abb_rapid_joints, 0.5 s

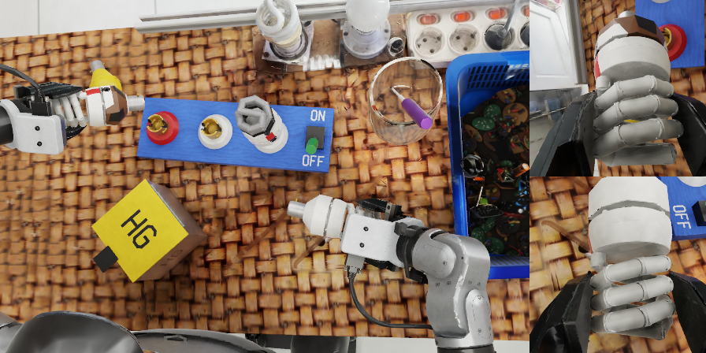R joints 13 -57 -13 -22 15 8 67, 196 -186 72, 28 64 -71, 96 -22 17, 52. L joints -52 77 -26 13 -12 -9 -70, 344 203 162, 41 -51 -76, -85 9 -52, 49. Camera 145 -202 853, 15 19 -97, 4 -98 -18
T_ROB_R: MoveAbsJ [13.1,-57.5,-13.4,-22.5,15.1,8.2,66.6], vmax, fine, tool0;
T_ROB_R: g_MoveTo 51.8;
T_ROB_L: MoveAbsJ [-52.3,76.8,-25.6,13.2,-12.3,-8.7,-70.2], vmax, fine, tool0;
T_ROB_L: g_MoveTo 49.0;

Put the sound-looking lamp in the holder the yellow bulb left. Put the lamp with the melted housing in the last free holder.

T_ROB_R: g_MoveTo 39.5;
T_ROB_L: MoveAbsJ [-66.2,71.3,-33.8,10.0,3.9,-14.9,-77.9], vmax, fine, tool0;
T_ROB_L: g_MoveTo 38.7;
